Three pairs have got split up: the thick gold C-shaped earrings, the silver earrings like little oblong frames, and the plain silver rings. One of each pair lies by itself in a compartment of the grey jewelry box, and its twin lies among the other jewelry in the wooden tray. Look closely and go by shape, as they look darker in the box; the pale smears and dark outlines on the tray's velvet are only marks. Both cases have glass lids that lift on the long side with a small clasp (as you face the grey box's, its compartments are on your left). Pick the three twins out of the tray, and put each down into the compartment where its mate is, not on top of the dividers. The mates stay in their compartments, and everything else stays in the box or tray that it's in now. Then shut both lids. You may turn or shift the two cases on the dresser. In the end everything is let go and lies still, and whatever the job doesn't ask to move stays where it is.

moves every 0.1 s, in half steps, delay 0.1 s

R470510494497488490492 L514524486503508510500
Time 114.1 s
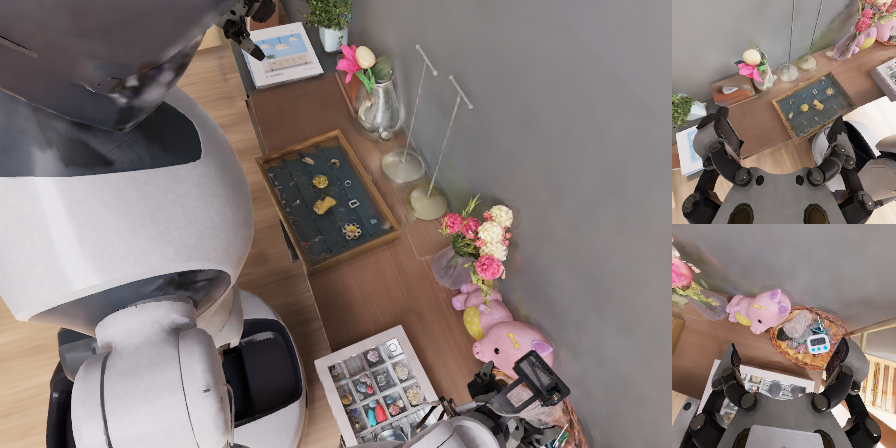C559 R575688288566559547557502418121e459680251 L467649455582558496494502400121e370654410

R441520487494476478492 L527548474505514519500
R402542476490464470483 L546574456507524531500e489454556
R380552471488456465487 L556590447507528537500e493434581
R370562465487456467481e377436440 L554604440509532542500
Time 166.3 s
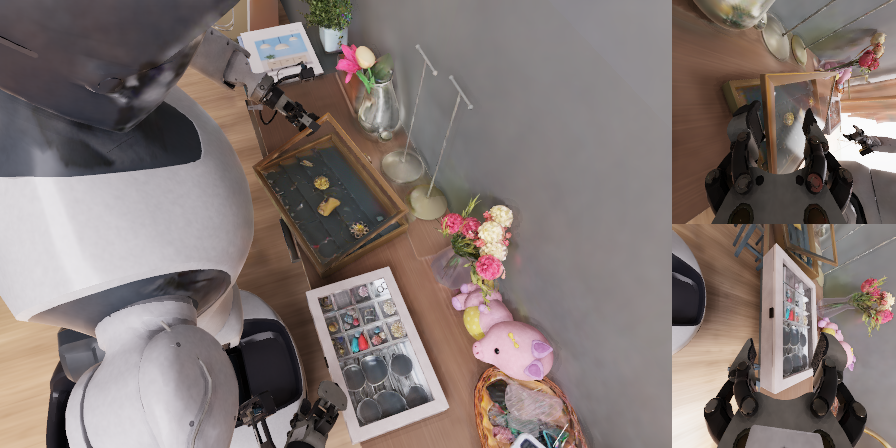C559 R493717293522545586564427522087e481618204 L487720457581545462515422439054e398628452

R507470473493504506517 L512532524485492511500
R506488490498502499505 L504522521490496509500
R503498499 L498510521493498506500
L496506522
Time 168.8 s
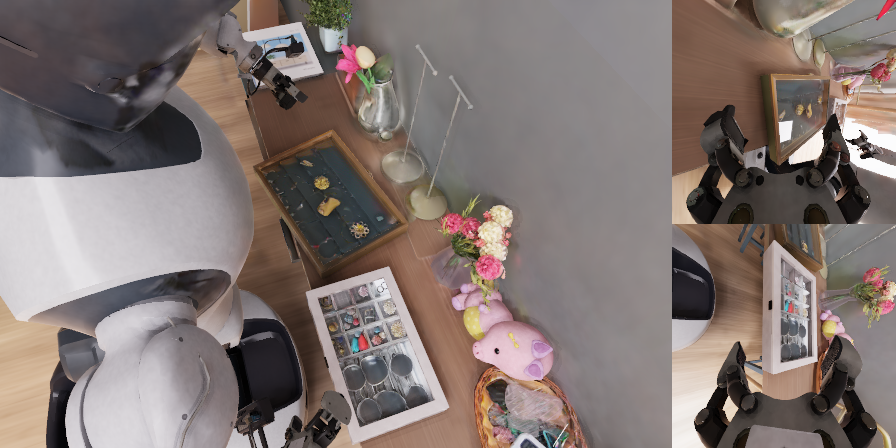C559 R493712288523550584568431523109e477608203 L476713473574560469533428438109e397614455

done
